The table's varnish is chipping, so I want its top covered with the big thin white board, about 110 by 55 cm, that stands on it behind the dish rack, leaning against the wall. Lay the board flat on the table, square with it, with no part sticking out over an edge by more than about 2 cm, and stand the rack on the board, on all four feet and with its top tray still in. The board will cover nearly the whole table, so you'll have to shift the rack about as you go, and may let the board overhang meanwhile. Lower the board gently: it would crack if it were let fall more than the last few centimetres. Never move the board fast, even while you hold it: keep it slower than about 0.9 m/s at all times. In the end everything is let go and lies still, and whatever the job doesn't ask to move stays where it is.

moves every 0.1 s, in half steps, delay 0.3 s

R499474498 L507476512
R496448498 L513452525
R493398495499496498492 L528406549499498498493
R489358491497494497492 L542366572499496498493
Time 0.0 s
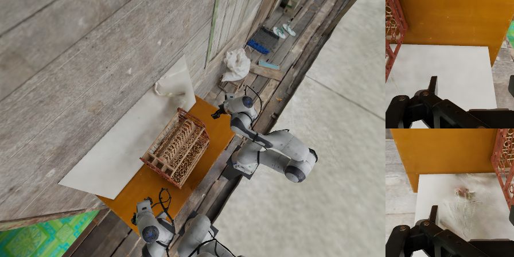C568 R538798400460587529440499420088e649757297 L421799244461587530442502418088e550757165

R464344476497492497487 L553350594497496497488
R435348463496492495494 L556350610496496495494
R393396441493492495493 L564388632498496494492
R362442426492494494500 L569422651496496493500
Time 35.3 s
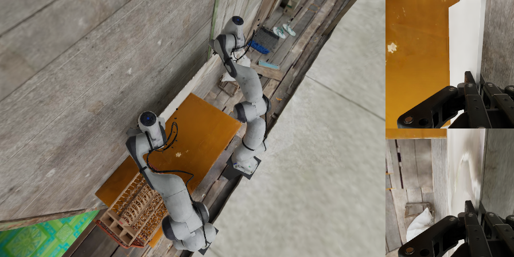C568 R538764500476594522424467556007e586741376 L430765351476595521424469556006e492734230

R497524481493500504493 L481512503498500507493
R499524480491500505493 L482512500498500507493
R499524480491500505493 L482510500498500507493
R499524480491500505493 L483510499498500507493
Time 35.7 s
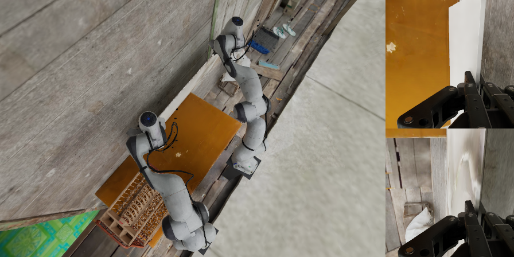C568 R538765501475594523424466556007e586741376 L430766352476595521424468556006e492734230

R498524478491500505493 L483508499497500505493
R498524478491500505493 L483508499497500505493
R499522480491500505493 L483508499497500505493
R496522483493500504493 L486508499
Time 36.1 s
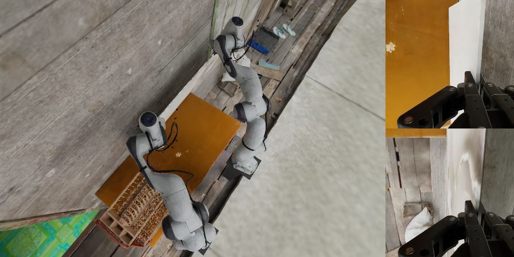C568 R538765501475594523424466556007e586741376 L430767352476595521424468556006e492734230

R495520488494498502493 L489506499
R494520492 L494504500
R493518498
R493518498
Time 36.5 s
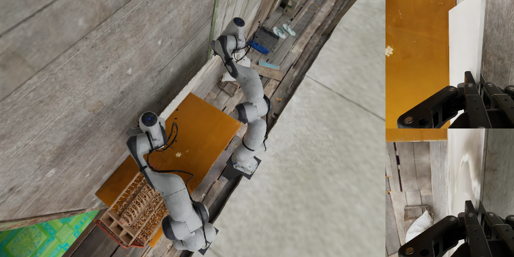C568 R538766499473594522425466556007e587740374 L428768351473594520425466556007e492734230

R494518500
R494518500
R494518500
R494518500
R494518500
R494518500
R494518500
R494518500 L501500502500500500540
R494518500 L501500502500500500540
R494518500 L501500502500500500540
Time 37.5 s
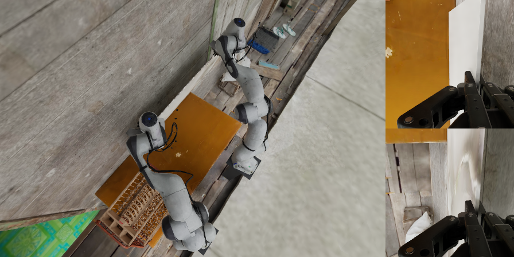C568 R538766499473594522425465556007e587740374 L428768351473594520425466557006e492734230

R496518501 L497504497499498498536
R501512504 L492506494497498500524
R505510506 L492506494497498500512
R508510506500502494493 L492506494
